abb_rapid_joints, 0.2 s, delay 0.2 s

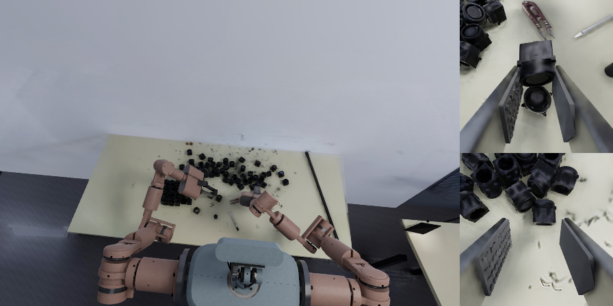R joints -58 101 37 -89 -11 99 57, 471 -65 58, 57 -6 -82, -11 -99 -1, 43. L joints -115 -92 101 -89 -48 100 66, 459 165 64, -4 -70 -71, -100 5 0, 25. Camera -89 40 1396, 51 3 -86, 9 -100 1
T_ROB_R: MoveAbsJ [-57.6,101.1,37.1,-89.4,-10.6,99.2,57.3], vmax, fine, tool0;
T_ROB_R: g_MoveTo 42.7;
T_ROB_L: MoveAbsJ [-114.9,-92.2,101.2,-88.7,-48.1,100.2,66.5], vmax, fine, tool0;
T_ROB_L: g_MoveTo 25.3;

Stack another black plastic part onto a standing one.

T_ROB_R: MoveAbsJ [-57.3,100.7,36.1,-89.1,-10.3,99.3,58.8], vmax, fine, tool0;
T_ROB_R: g_MoveTo 43.9;
T_ROB_L: MoveAbsJ [-114.9,-92.0,101.4,-88.7,-48.3,100.1,66.4], vmax, fine, tool0;
T_ROB_L: g_MoveTo 18.8;
